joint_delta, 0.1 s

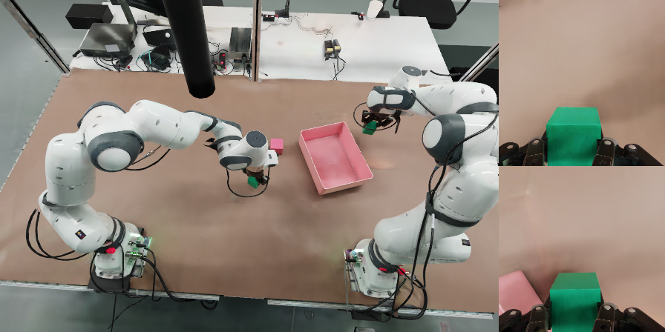R joints -6 19 1 -119 1 139 6, 591 -571 124, 2 1 -100, -18 -98 -1, 41. L joints -39 33 -26 -111 22 140 -46, 292 -24 69, 1 -1 -100, -52 -85 0, 43. Camera -174 -23 1133, 45 2 -89, 6 -100 1

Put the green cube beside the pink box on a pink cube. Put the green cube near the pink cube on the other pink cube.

R516442504475490459523460 L534452488469464481504460
